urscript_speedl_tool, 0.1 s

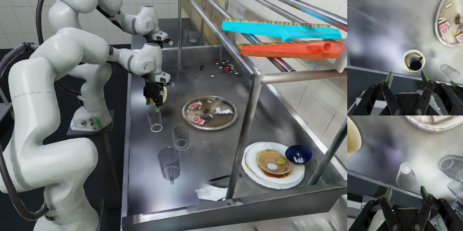R -107 731 1017, -3 100 -9, 61 -5 -79, 87. L -104 634 1353, 10 100 0, 39 -4 -92, 87. Camera 850, 0 61 79, 100 -1 0

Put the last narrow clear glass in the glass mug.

speedl(in_tool([0.004, 0.000, 0.038, 0.00, 0.00, 0.00]), a=5) # right
rq_move(1) # right
speedl(in_tool([-0.007, 0.002, -0.001, 0.00, 0.00, 0.00]), a=5) # left
rq_move(1) # left
